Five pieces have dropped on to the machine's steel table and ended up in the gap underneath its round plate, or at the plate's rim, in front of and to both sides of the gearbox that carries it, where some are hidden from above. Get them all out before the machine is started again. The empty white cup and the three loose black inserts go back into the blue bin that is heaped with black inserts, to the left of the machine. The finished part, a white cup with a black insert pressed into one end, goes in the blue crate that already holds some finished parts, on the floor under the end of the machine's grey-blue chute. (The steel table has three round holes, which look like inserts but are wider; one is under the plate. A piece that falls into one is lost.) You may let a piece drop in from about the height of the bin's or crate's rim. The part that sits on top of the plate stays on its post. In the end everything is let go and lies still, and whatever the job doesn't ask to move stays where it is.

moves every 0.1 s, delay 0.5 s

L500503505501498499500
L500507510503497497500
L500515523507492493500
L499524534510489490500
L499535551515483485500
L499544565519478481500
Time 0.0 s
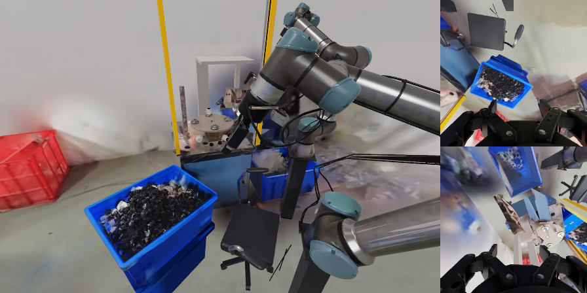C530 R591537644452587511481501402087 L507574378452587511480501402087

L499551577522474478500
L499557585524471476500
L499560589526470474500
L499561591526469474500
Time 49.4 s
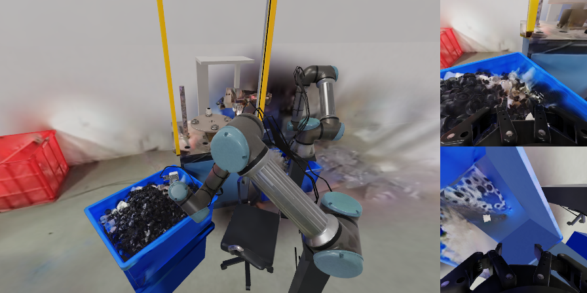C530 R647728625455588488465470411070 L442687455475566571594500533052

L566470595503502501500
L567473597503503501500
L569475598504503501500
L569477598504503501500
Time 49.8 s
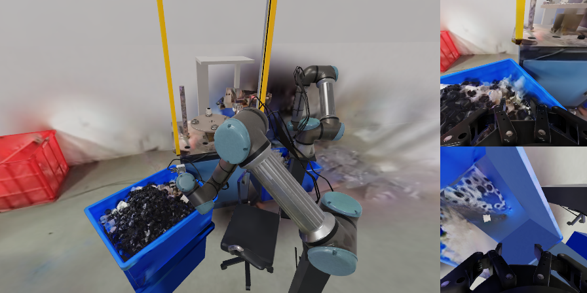C530 R647728625455588488465470411070 L451682470476565572595500532055

L570479599504503501500
L570479599504502501500
L569479600504502501500
L568479599504502501500
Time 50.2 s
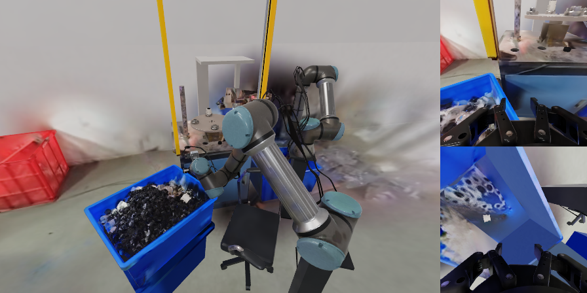C530 R647728625455588488465470411070 L466676493477563574596500530055

L563481591503502501500
L558483583503502501500
L546488565
L536491551
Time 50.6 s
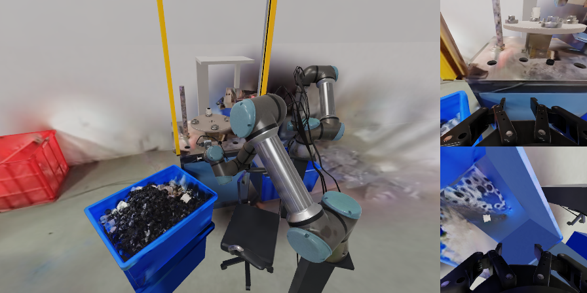C530 R647728625455588488465470411070 L482671516478561577596500527055

L524494533
L515496520
L508498511
L504499506
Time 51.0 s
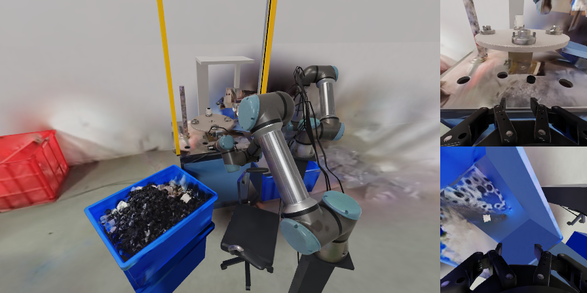C530 R647728625455588488465470411070 L497667540479558579597500526055

L502500503
L501500502
hold
hold
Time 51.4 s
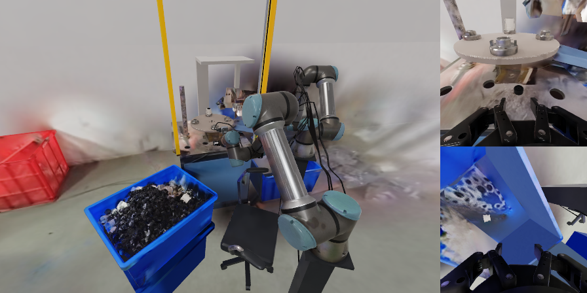C530 R647728625455588488465470411070 L501665546479558579597500525055

hold
hold
L499501503
L498502506
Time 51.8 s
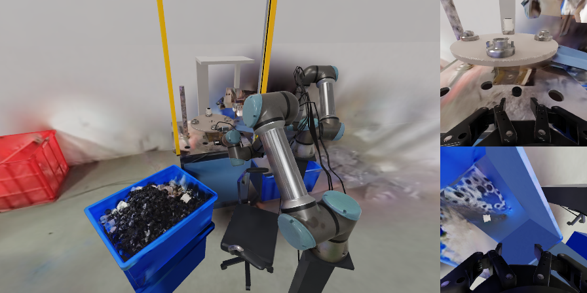C530 R647728625455588488465470411070 L502665547479558579597500525055

L495505516
L494507524
L493509529
L492510533
L493510531
L493509529
L494507524
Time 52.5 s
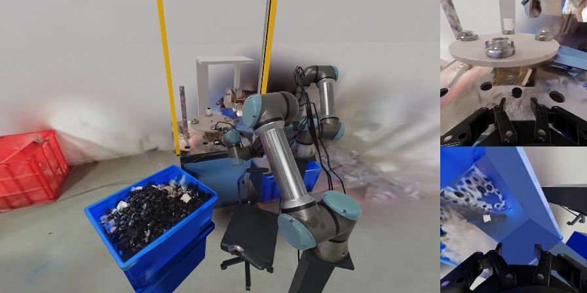C530 R647728625455588488465470411070 L501666549479558579597500525055

L496506518
L497504512
L499502507
L499501504
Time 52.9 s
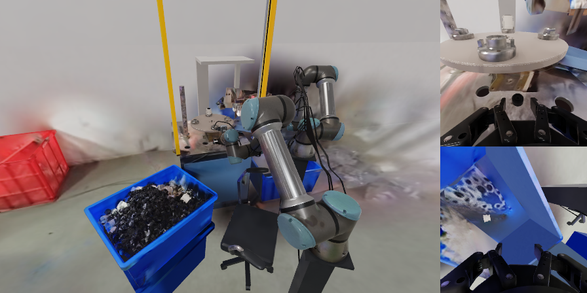C530 R647728625455588488465470411070 L499668556479558579597500525055

L500500502
hold
hold
hold
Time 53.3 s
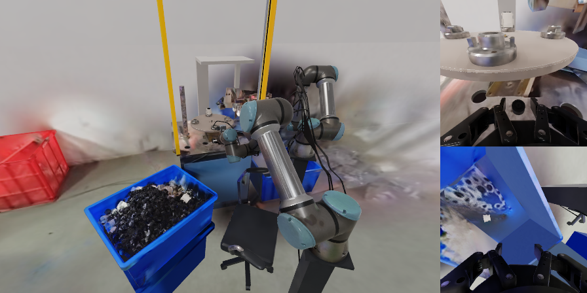C530 R647728625455588488465470411070 L498670560479558579597500525055

L500500500500501500460
L500500500500501500460
L500500500500501500460
hold
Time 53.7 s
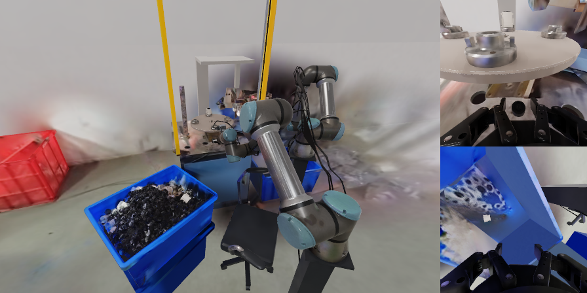C530 R647728625455588488465470411070 L498670561479558579597500525055

L499500499500500500460
L499500499500500500471
L499500500500500500473
L500500500500500500473
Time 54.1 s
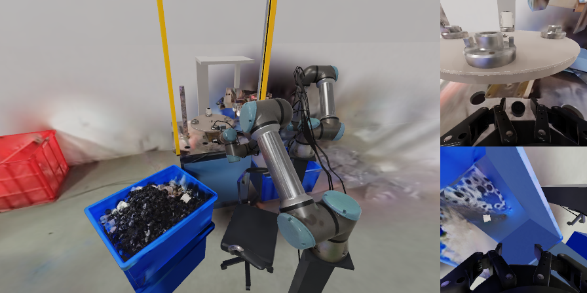C530 R647728625455588488465470411070 L498670561480558579597500525044

L500500500500500500473
L501498499
L501497497
L503493489
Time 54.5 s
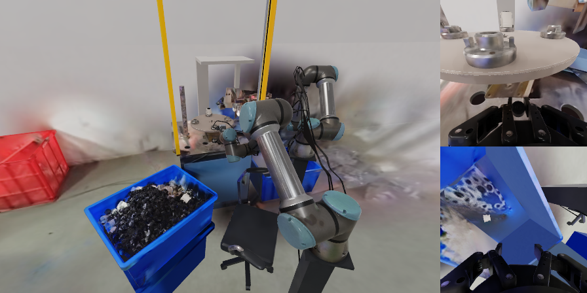C530 R647728625455588488465470411070 L498670561480558579597500525027

L505489481
L506485467
L507482456
L501483441501499500490
L494484430
L480492418
L468499409500498500490
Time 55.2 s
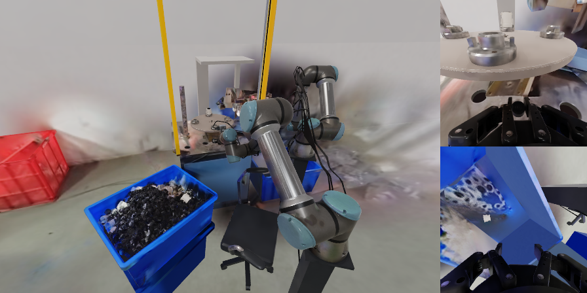C530 R647728625455588488465470411070 L499669558480558579597500525027

L457507403499498500490
L449513400498498500490
L445517398497497500490
L443519397497497499490
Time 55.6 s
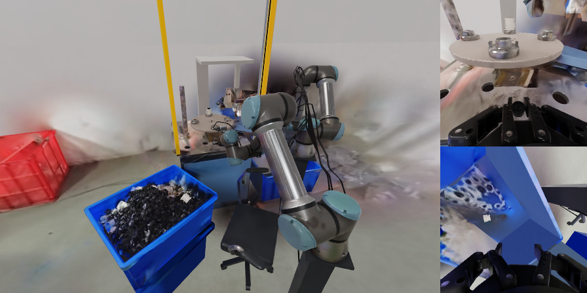C530 R647728625455588488465470411070 L499665544480558579597500525027

L442520397497497499490
L441521396497497499490
L441522397497497499490
L442526397496497499490
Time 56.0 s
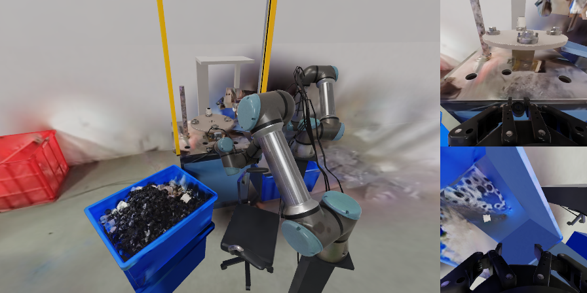C530 R647728625455588488465470411070 L488668520479559578596500527027

L442530397496497499490
L443533397496497499490
L445533402496498499490
L447533407497498499490
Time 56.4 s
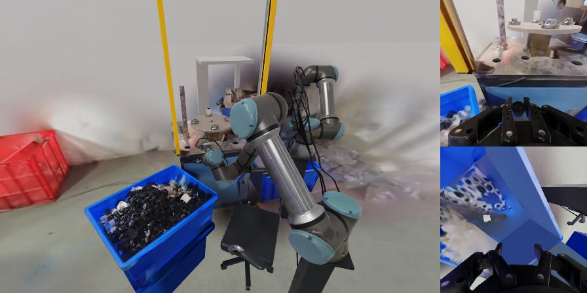C530 R647728625455588488465470411070 L472673493477561576596500529027

L457527424497498499490
L466522439
L478515460
L487509476
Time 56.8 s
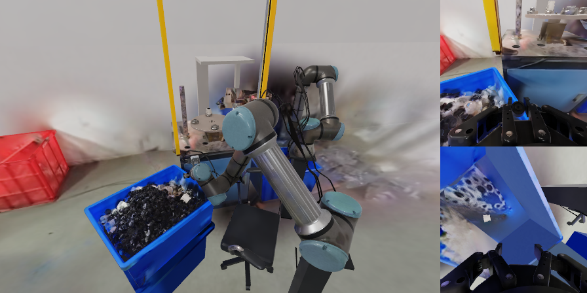C530 R647728625455588488465470411070 L461680471476564573595500532027

L493505487
L497502494
L498501497
hold
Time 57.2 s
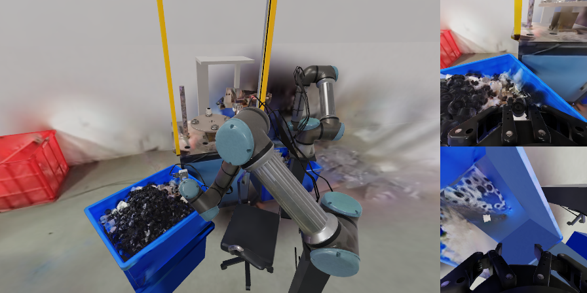C530 R647728625455588488465470411070 L451686453475566571594500533027

hold
hold
hold
hold
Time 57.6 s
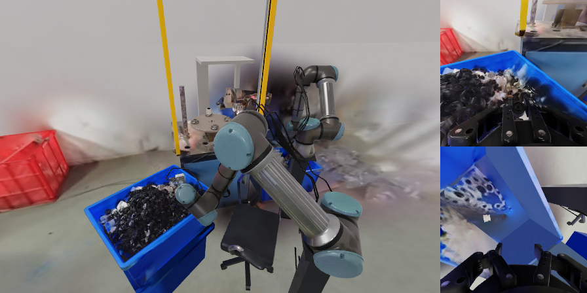C530 R647728625455588488465470411070 L449687450475566571594500533027

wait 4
L501499500500500500540
L501499499500500500540
L501499499500500500540
L500499499500500500540
L500494499500500500540
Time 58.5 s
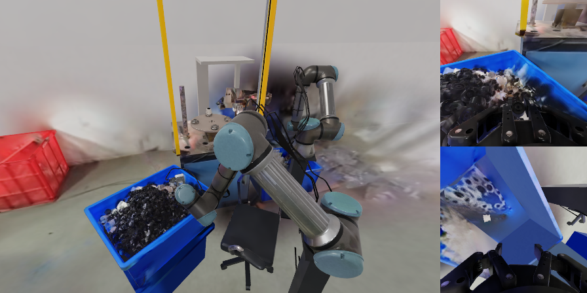C530 R647728625455588488465470411070 L449687450475566571594500533027

L500491498500500500540
L501480495500500500527
L502470491500500500520
L504456487500500500518
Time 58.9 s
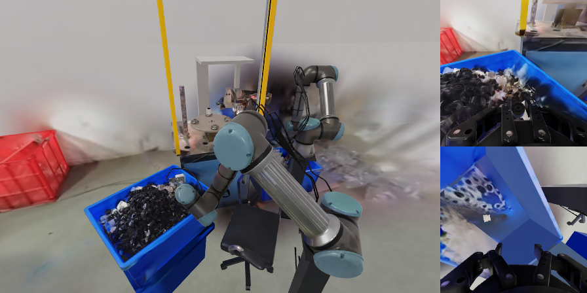C530 R647728625455588488465470411070 L449688450475566571594500533047

L505445484500500500507
L506442483
L506443483
L505453486
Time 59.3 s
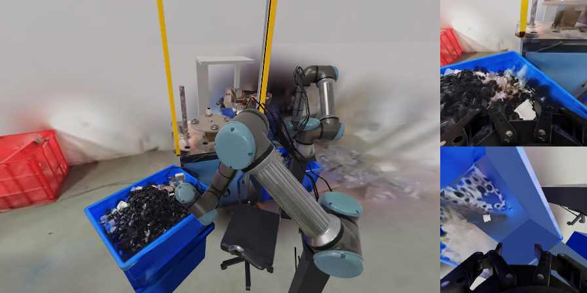C530 R647728625455588488465470411070 L449684449475566571594500533081

L504464489
L503476493
L501486495
L501493497
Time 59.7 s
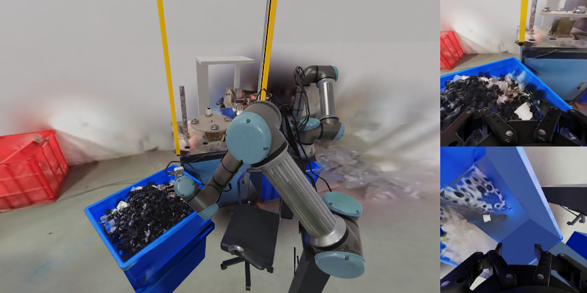C530 R647728625455588488465470411070 L450671446475566571594500533087

L500497498
hold
hold
hold
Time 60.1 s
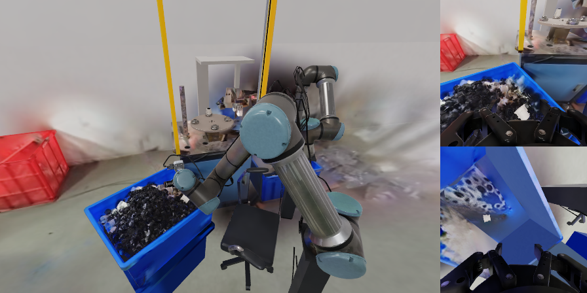C530 R647728625455588488465470411070 L451663443475566571594500533087

hold
hold
hold
hold
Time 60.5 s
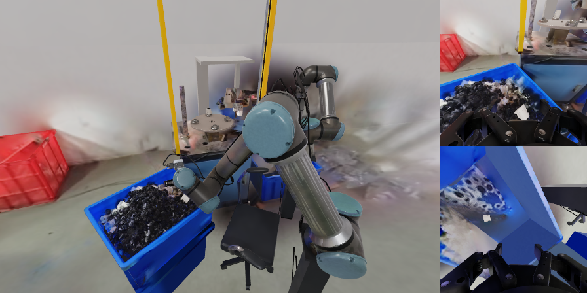C530 R647728625455588488465470411070 L451662443475566571594500533087

hold
hold
hold
hold
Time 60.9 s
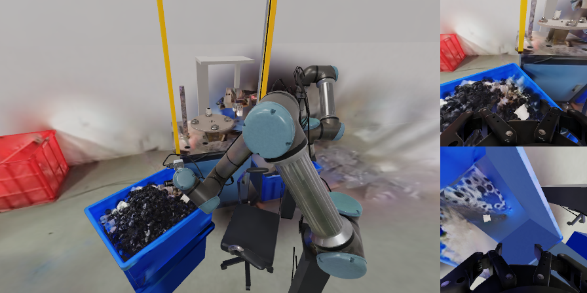C530 R647728625455588488465470411070 L452662443475566571594500533087

hold
hold
hold
hold
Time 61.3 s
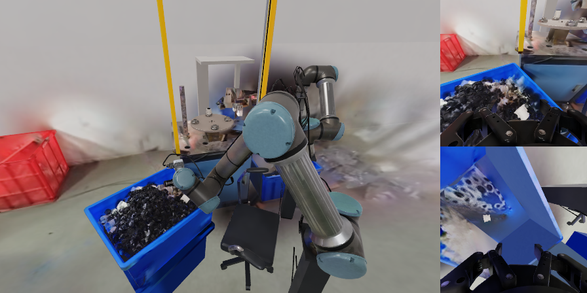C530 R647728625455588488465470411070 L451662443475566571594500533087

done
